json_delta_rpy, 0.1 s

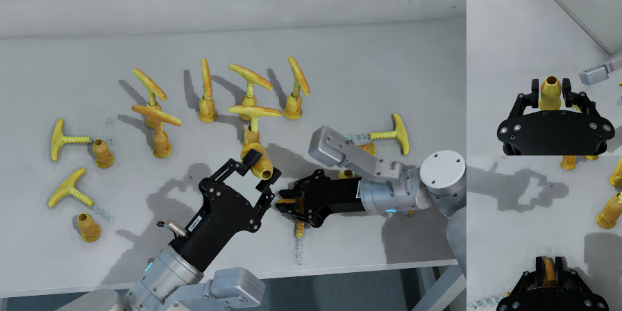R 587 -94 17, 20 80 -56, 97 -25 -1, 16. L 511 -38 244, 70 -63 33, -24 -65 -72, 29. Camera 149 1 870, 52 -1 -85, -1 -100 1

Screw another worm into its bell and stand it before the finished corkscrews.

{"right": {"position": {"x": 2.2, "y": 1.4, "z": 13.0}, "rotation": {"roll": 0.2, "pitch": -0.2, "yaw": -2.5}, "grip": 0.00}, "left": {"position": {"x": 5.9, "y": 6.0, "z": 16.0}, "rotation": {"roll": 2.0, "pitch": -6.3, "yaw": 0.1}, "grip": 0.00}}
